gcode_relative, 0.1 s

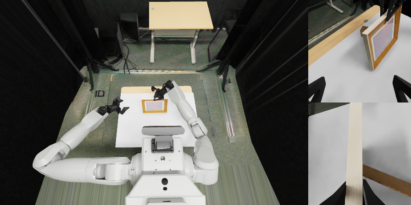R 585 24 193, -26 64 -73, 94 0 -34, 18. L 503 275 267, 51 -68 -52, -77 -63 7, 88. Camera 6 40 1399, 41 -1 -91, -1 -100 0

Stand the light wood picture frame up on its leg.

T1 G91 G1 X0.3 Y-0.5 Z-0.7 A0.0 B0.0 C0.0 S0.0
T2 G91 G1 X0.0 Y0.0 Z0.0 A0.0 B0.0 C0.0 S90.0
